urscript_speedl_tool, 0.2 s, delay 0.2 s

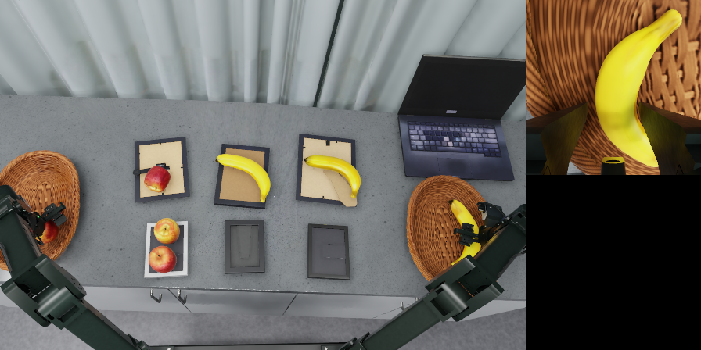R 644 1095 323, 11 97 20, -95 5 30, 53. L -556 1088 336, -13 98 16, -73 2 -68, 65. Camera 1135, 3 90 43, 100 -4 0

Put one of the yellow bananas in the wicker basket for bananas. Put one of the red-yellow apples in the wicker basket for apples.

speedl(in_tool([0.000, 0.000, 0.000, 0.00, 0.00, 0.01]), a=5) # right
rq_move(90) # right
speedl(in_tool([0.000, -0.001, -0.002, -0.02, 0.00, 0.01]), a=5) # left
rq_move(26) # left
